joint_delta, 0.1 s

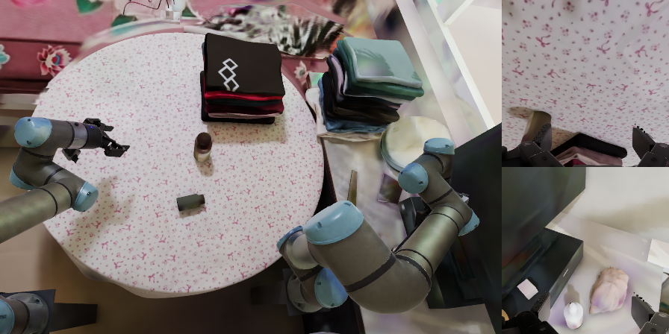R joints 30 -101 116 -101 -135 -83, 140 -820 274, -64 -30 -71, -42 91 0, 87. L joints 56 -80 124 -174 -103 16, 534 191 153, 39 -52 -76, 81 59 1, 87. Camera -8 2 1128, 39 -24 -89, -10 -97 21

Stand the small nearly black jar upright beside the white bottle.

R500500500500500500501 L551500499502498503501
